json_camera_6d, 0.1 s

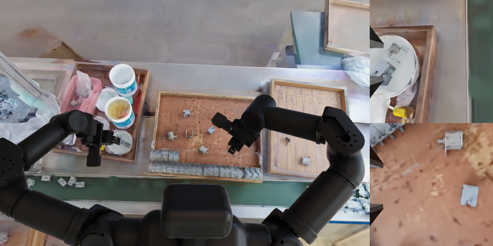R 216 99 1093, 3 36 93, 61 -75 27, 47. L -321 86 1153, 20 26 94, -98 4 20, 38. Camera 1227, 0 -36 -93
{"right": {"position": [0.216, 0.099, 1.093], "rotation": [-0.792, -0.562, 0.237, 0.609, -0.746, 0.268], "gripper": 0.047}, "left": {"position": [-0.321, 0.086, 1.153], "rotation": [-0.014, 0.964, -0.266, -0.980, 0.040, 0.197], "gripper": 0.038}}

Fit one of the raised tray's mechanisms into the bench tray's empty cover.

{"right": {"position": [0.190, 0.109, 1.093], "rotation": [-0.797, -0.556, 0.236, 0.603, -0.751, 0.270], "gripper": 0.047}, "left": {"position": [-0.321, 0.086, 1.153], "rotation": [-0.015, 0.964, -0.265, -0.980, 0.039, 0.196], "gripper": 0.038}}
